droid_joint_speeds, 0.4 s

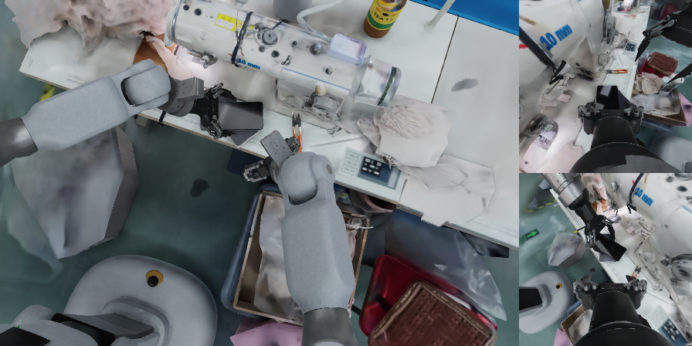R joints 33 40 -93 79 66 -33 -35, 583 -257 100, 23 35 -91, 82 -57 -1, 102. L joints -8 -86 70 -38 -61 28 35, 663 -153 40, 20 -57 -80, -94 -34 0, 93. Camera 381 -317 1211, 14 5 -99, 33 -94 0

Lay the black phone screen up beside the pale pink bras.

[0.07, 0.03, -0.12, 0.00, 0.07, 0.04, 0.03, 0.00, 0.03, -0.06, 0.01, 0.11, 0.00, -0.04, 0.01, 0.48]
